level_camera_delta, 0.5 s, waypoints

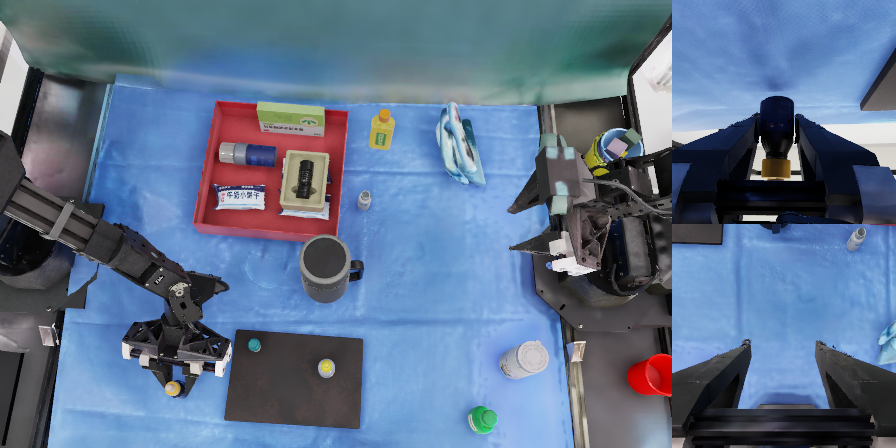R 248 698 260, -57 82 2, 2 -1 100, 46. L -235 907 74, -10 79 -60, 98 -1 -18, 24. Camera 942, 1 94 35, 100 -1 0

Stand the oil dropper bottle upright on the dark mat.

R500500500500500500499 L499505500500500501476
